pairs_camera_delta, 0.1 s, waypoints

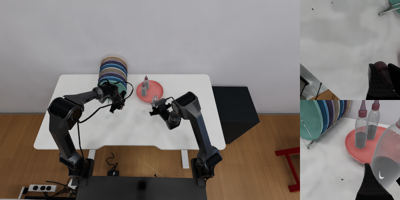R 34 24 1066, -42 -47 78, 89 -39 25, 37. L -176 38 990, 10 42 90, 47 -82 33, 21. Camera 1011, -1 -53 -85

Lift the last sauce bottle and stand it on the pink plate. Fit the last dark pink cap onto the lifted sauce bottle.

R: position x=-33 y=+17 z=-19 rotation rx=+0.8 ry=-0.2 rz=-0.6 grip=-37 | L: position x=+23 y=-10 z=-26 rotation rx=+0.5 ry=+0.1 rz=-5.8 grip=-21
